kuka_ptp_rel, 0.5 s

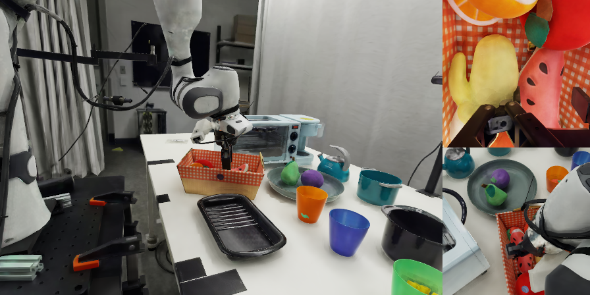R joints 15 31 7 -132 18 176 28, 528 204 50, 17 16 -97, 41 89 22, 60. Camera 212 -474 347, 37 89 -27, 93 -37 5

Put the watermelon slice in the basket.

PTP_REL {A1 3.62, A2 -14.54, A3 -4.39, A4 -2.86, A5 -3.35, A6 -11.47, A7 4.15}
GRIP(82.6)
